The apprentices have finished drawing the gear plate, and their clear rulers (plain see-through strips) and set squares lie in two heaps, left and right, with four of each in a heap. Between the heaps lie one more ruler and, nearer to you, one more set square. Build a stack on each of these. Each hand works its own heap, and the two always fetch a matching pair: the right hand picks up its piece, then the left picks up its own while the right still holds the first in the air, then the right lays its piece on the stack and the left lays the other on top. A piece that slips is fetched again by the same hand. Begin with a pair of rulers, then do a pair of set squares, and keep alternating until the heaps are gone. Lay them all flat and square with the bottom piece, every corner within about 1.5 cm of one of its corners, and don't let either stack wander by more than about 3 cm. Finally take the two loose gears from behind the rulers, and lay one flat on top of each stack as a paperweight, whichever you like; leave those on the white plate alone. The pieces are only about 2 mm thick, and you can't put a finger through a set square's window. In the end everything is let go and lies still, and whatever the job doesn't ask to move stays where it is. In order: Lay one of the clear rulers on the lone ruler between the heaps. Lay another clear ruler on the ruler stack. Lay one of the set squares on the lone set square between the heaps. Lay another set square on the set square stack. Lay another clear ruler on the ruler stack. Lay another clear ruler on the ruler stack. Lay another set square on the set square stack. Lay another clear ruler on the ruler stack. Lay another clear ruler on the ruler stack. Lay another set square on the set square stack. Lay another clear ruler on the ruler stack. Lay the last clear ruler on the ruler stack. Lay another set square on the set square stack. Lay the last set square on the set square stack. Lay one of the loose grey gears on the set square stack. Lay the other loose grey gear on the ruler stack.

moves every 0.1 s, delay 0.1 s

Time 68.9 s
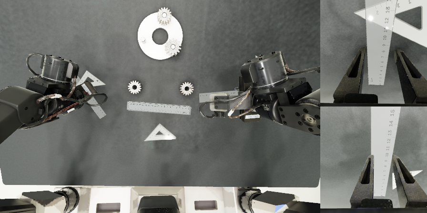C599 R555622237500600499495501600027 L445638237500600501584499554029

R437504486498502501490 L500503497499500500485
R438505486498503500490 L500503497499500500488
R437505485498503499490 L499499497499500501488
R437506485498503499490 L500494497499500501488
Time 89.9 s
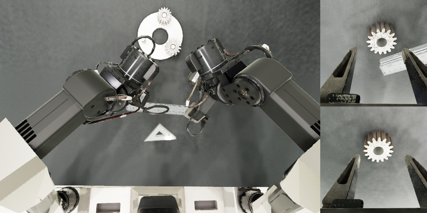C599 R538628246501600500414501552064 L485628243504600506586500448063

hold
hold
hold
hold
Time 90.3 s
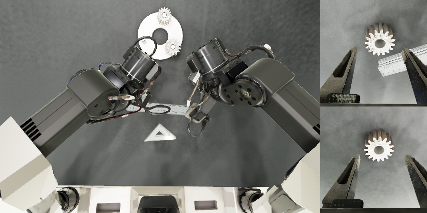C599 R538628246501600499414501552064 L485628244503600506586500448063

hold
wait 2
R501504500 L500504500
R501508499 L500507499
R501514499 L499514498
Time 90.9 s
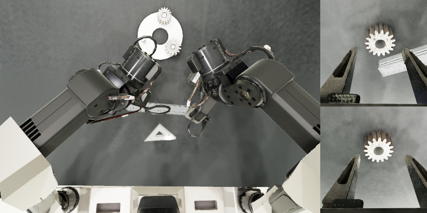C599 R538629246500600500414501551064 L485629244504600506586500449063

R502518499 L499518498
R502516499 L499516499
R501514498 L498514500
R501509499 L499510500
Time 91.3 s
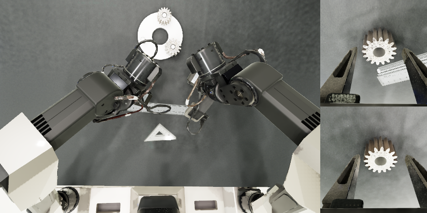C599 R538634246500600500414500551064 L485634244504600507586501449063

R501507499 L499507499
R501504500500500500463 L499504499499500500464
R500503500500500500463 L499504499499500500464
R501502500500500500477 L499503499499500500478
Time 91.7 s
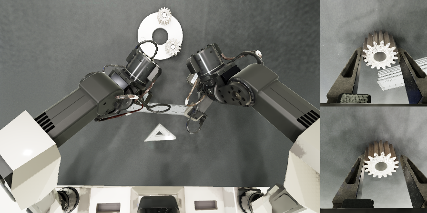C599 R538636246500600500414500551047 L485635244503600507586501449046

R500502500500500500486 L499503499499500500485
R500501500500501500486 L499502499499500500485
R501501500499501500486 L500502499499500500485
R501493500 L499494499
